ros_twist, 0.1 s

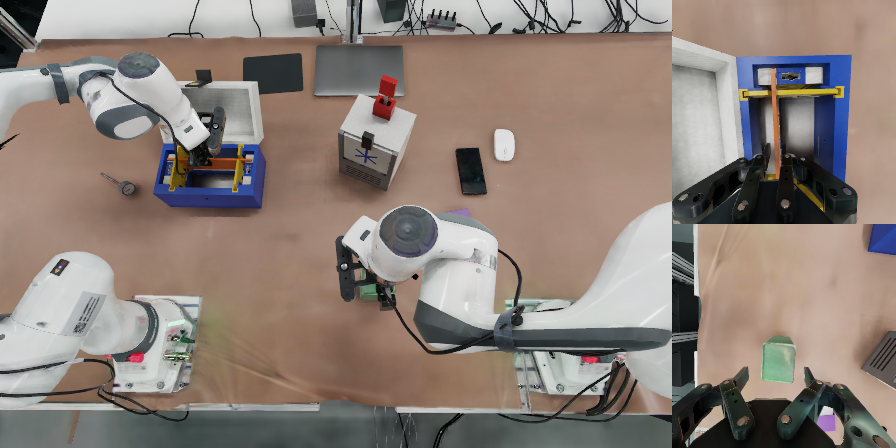R 106 -48 184, 0 0 -100, 99 10 0, 85. L 458 417 97, 0 1 -100, -100 3 0, 18. Camera -16 32 933, 31 2 -95, 0 -100 -2

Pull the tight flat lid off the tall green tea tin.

right_twist: {linear: {x: -0.002, y: -0.004, z: -0.050}, angular: {x: -0.02, y: 0.02, z: -0.10}}
right_gripper: {position: 0.084}
left_twist: {linear: {x: 0.000, y: 0.000, z: 0.000}, angular: {x: 0.00, y: 0.00, z: 0.00}}
left_gripper: {position: 0.018}
